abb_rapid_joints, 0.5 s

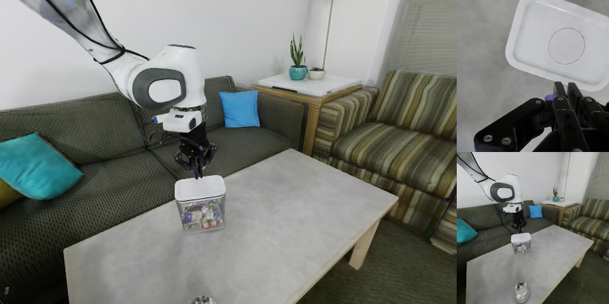R joints 34 60 -24 -92 37 146 99, 647 132 237, 1 1 -100, 94 -33 1, 10. Camera 308 -325 616, 63 61 -48, 68 -73 -2
MoveAbsJ [33.6,60.4,-23.5,-92.0,36.5,146.0,98.7], vmax, fine, tool0;
g_MoveTo 10.3;

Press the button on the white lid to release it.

MoveAbsJ [33.8,67.2,-24.8,-82.1,37.9,141.4,112.0], vmax, fine, tool0;
g_MoveTo 9.8;
